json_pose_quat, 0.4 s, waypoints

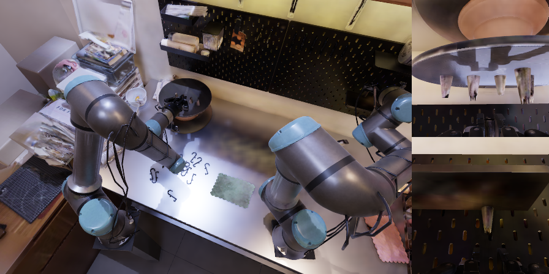R 521 -667 398, 83 -29 -48, 33 94 0, 23. L 606 137 195, 90 -31 -29, 33 95 0, 15. Camera -192 -24 1038, 56 3 -83, 6 -100 0
{"right": {"position": [0.521, -0.667, 0.398], "rotation": [0.501, 0.143, 0.849, -0.085], "gripper": 0.023}, "left": {"position": [0.606, 0.137, 0.195], "rotation": [0.588, 0.132, 0.792, -0.099], "gripper": 0.015}}

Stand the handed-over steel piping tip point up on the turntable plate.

{"right": {"position": [0.534, -0.671, 0.384], "rotation": [0.501, 0.142, 0.849, -0.085]}, "left": {"position": [0.606, 0.137, 0.184], "gripper": 0.000}}
